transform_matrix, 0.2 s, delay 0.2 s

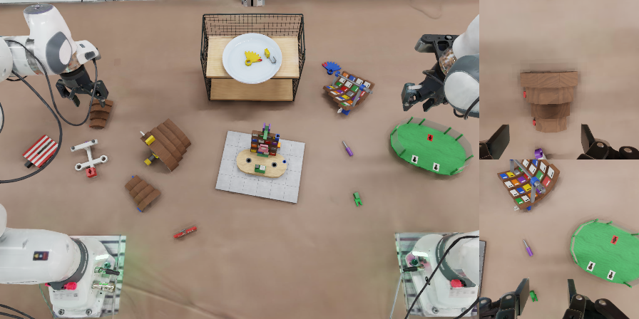R 363 -409 278, -1 1 -100, 0 -100 -1, 46. L 498 548 76, -25 3 -97, -4 -100 -2, 78. Camera -41 28 1065, 32 2 -95, -1 -100 -3
right matrix: 1.000 -0.002 -0.014 0.363 -0.002 -1.000 0.008 -0.409 -0.014 -0.008 -1.000 0.278; gripper: 0.046
left matrix: 0.968 -0.036 -0.247 0.498 -0.030 -0.999 0.027 0.548 -0.247 -0.019 -0.969 0.076; gripper: 0.078

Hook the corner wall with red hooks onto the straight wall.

right matrix: 1.000 -0.003 -0.011 0.364 -0.002 -1.000 0.009 -0.409 -0.011 -0.009 -1.000 0.278
left matrix: 0.973 -0.036 -0.228 0.496 -0.030 -0.999 0.027 0.549 -0.229 -0.020 -0.973 0.040
